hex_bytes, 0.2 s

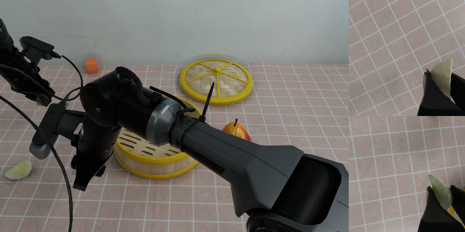R -163 441 340, -36 92 18, 16 -12 98, 26. L -320 445 548, 8 94 32, 86 10 -49, 24. Camera 532, 0 68 74, 100 1 0

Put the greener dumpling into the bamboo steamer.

7FB81B7F5800800800CCE800800800800800800D0B
